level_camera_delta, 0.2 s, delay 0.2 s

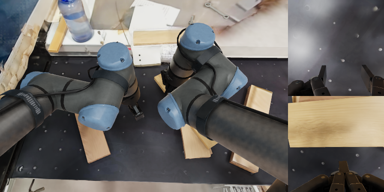R 82 622 366, -14 99 7, 48 13 -87, 0. L -49 623 294, 7 100 3, -48 1 88, 57. Camera 752, -2 87 49, 100 2 0

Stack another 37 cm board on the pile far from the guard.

R619496510507496502499 L626497510500496501501
